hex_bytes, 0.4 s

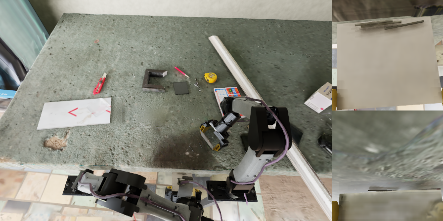R 224 801 339, -46 83 -31, 52 -3 -85, 90. L 87 827 117, 7 76 65, 100 -1 -10, 90. Camera 835, 2 84 53, 100 -2 0

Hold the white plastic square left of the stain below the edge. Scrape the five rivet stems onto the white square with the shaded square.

80080080080080080033680280F807800800800331
